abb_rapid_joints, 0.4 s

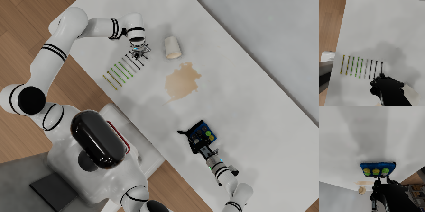R joints 17 80 37 45 148 -62 -131, 262 -217 42, 15 75 -65, -98 20 0, 29. L joints -64 -90 156 54 -87 -61 225, 368 206 41, 0 1 -100, 99 11 0, 2. Camera 197 -74 1321, 5 5 -100, 69 -72 0
T_ROB_R: MoveAbsJ [16.5,79.9,37.1,44.6,147.9,-61.5,-130.8], vmax, fine, tool0;
T_ROB_R: g_MoveTo 28.9;
T_ROB_L: MoveAbsJ [-63.8,-89.7,155.9,54.5,-86.7,-61.3,224.6], vmax, fine, tool0;
T_ROB_L: g_MoveTo 2.0;

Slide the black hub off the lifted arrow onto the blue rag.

T_ROB_R: MoveAbsJ [16.6,79.9,37.1,44.6,147.9,-61.5,-130.7], vmax, fine, tool0;
T_ROB_R: g_MoveTo 27.5;
T_ROB_L: MoveAbsJ [-62.6,-94.7,156.7,47.9,-86.2,-58.4,235.6], vmax, fine, tool0;
T_ROB_L: g_MoveTo 15.1;
